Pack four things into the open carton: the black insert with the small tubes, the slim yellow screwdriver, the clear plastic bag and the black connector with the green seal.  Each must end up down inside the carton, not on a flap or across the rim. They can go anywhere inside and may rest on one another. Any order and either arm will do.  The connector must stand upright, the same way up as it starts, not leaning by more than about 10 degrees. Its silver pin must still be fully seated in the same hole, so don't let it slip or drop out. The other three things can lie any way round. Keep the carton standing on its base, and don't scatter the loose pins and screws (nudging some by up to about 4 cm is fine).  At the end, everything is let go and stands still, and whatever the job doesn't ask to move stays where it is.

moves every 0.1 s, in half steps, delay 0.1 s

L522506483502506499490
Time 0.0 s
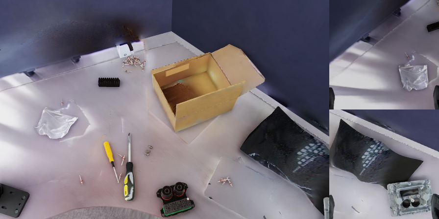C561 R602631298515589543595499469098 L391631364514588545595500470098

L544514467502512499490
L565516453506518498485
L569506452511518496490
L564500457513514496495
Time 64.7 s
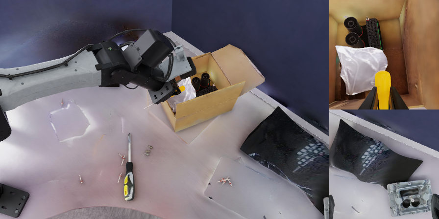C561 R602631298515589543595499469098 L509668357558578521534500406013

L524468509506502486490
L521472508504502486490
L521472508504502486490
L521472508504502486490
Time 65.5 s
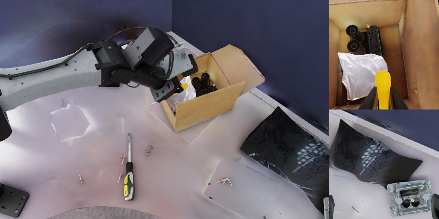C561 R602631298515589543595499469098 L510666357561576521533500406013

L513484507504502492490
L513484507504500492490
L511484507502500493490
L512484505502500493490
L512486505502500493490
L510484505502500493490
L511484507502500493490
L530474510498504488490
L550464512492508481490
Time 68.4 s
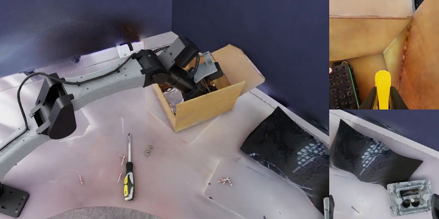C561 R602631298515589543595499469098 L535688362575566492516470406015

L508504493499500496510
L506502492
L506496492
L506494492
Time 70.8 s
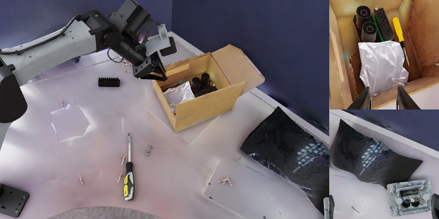C561 R602631298515589543595499469098 L496671372564577493513480403030

L412488500510512512506
L409496505510512512506
L410500507512512513500
L409508511512512513507
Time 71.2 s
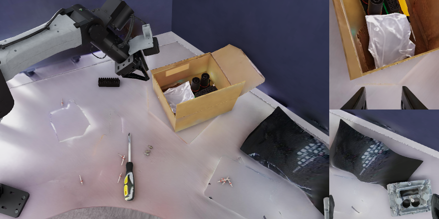C561 R602631298515589543595499469098 L483674374558581492510483402036

L410510513512512513507
L412512513512514513500
L433502506511512509500
L435504506511512509506
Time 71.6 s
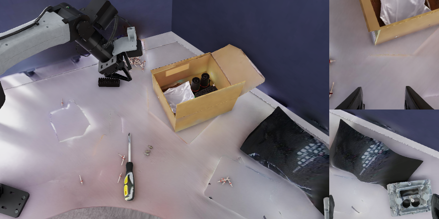C561 R602631298515589543595499469098 L470680379552585493507488401042

L433508506513512509506
L425512509514512510500
L444502507511510507500
L453498510512510505500
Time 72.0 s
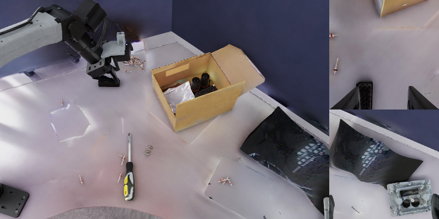C561 R602631298515589543595499469098 L460685381547588494504491400048

L462498506512510505500
L461502504510508505500
L461500504510506505500
L471492503509506501500
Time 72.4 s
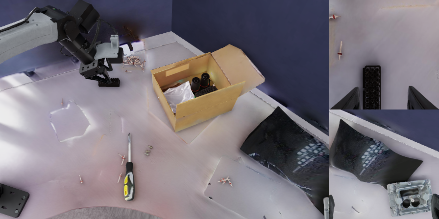C561 R602631298515589543595499469098 L455688383544590495500494400048

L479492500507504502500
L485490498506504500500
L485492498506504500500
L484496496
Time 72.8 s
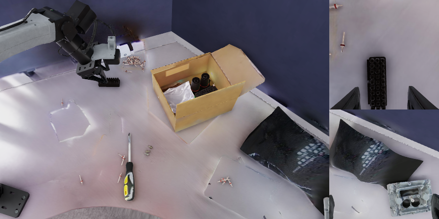C561 R602631298515589543595499469098 L453690384543590496499496400048

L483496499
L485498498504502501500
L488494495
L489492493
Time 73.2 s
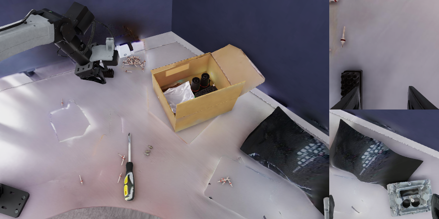C561 R602631298515589543595499469098 L451692385542590497498498400048

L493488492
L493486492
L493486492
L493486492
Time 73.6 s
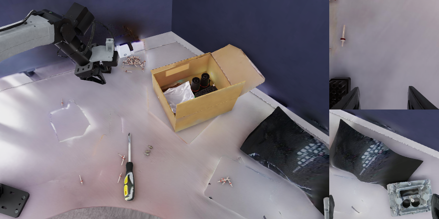C561 R602631298515589543595499469098 L451692385542591497497498400048

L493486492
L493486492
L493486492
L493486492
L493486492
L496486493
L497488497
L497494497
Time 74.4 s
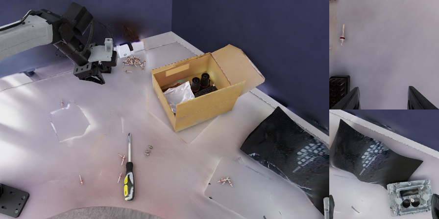C561 R602631298515589543595499469098 L451691385543590498497499400048

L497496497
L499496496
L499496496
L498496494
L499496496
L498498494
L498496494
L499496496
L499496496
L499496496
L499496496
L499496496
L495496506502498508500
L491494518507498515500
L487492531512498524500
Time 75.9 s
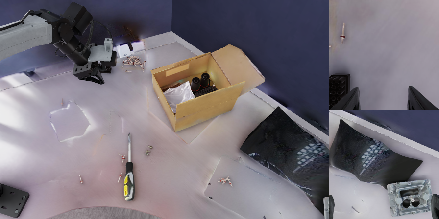C561 R602631298515589543595499469098 L449691385540592498498499400048

L489490545515496529500
L488502550515498535500
L482522543509496537500
L485536526505498536500
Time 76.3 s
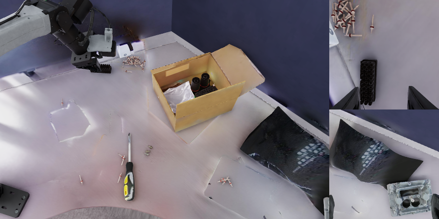C561 R602631298515589543595499469098 L447685395529595511500512401048

L486536517502500533500
L490528516502500527500
L493524519503502522500
L494526514502502520500
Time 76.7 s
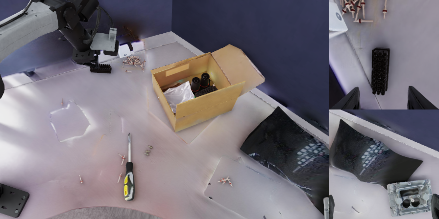C561 R602631298515589543595499469098 L444685398517597515500515401048

L498526513502502520500
L500528513502502520500
L502526514502502518500
L502526508500502515500
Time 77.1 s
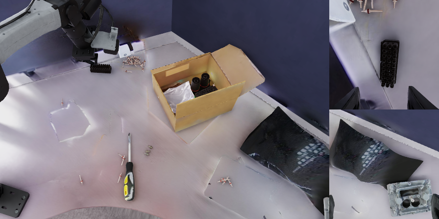C561 R602631298515589543595499469098 L443685400510598518498519402048

L503528503497502511500
L506528498496502508500
L508528500495502506500
L510528499495502506500
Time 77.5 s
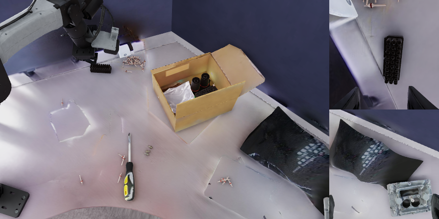C561 R602631298515589543595499469098 L442685401508598519498519402048

L510526499495502506500
L510526499497502505500
L512526498
L512528498
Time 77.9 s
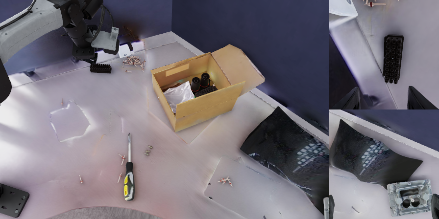C561 R602631298515589543595499469098 L442685401507598519498519402048

L512528498
L512528498
L512528498
L512528498
L510526499
L509518501
L506508505
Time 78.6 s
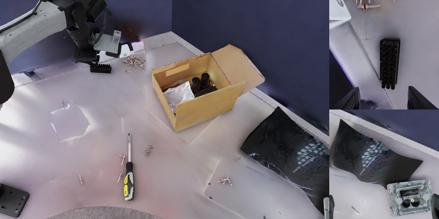C561 R602631298515589543595499469098 L443688400506598517496518402048

L504506505
L504506505
L504506505
L506506505
L504506505
L504504505
L504504505
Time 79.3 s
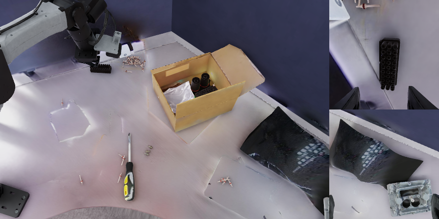C561 R602631298515589543595499469098 L443688400506598517496518402048

L506502505
L504502505
L508518504
L509534503
L511550501
L510566497
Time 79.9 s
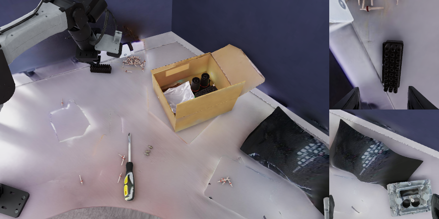C561 R602631298515589543595499469098 L444690401507598519496519402048

L510568497
L508560500
L507550502
L506542500
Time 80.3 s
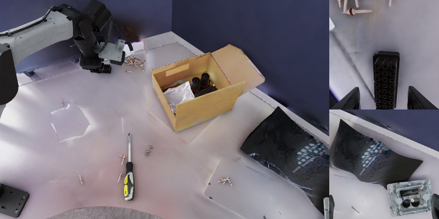C561 R602631298515589543595499469098 L445698400506598518495518402048

L504532501
L503524497
L501520497498498501492
L501518496496498501492
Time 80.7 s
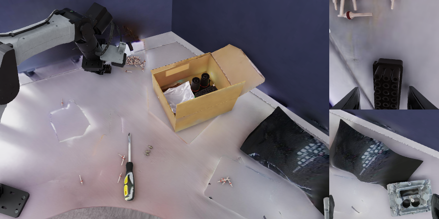C561 R602631298515589543595499469098 L446700401507598519495519402045

L498518494496498501484
L498518492496498501484
L498516492496498501484
L498514494496498501484
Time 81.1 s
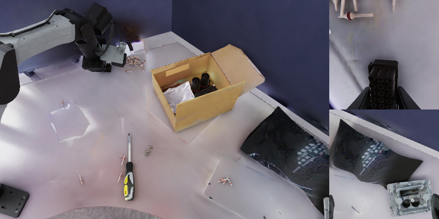C561 R602631298515589543595499469098 L446700401507598519495519402024

L498514492496498501485
L498514492496498501486
L498514492496498501492
L498514492496498501492
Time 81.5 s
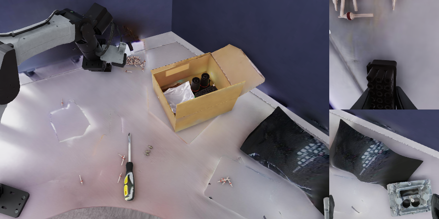C561 R602631298515589543595499469098 L446700401507598519495519402023

L498514492496498501492
L498514492
L498496492
L498476494
L500446492
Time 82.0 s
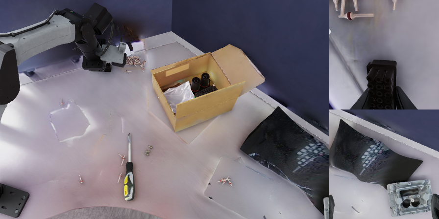C561 R602631298515589543595499469098 L445700401507598519496519402023

L502416493
L533392484496494489490
L557386468493488477490
L570404449489484472490
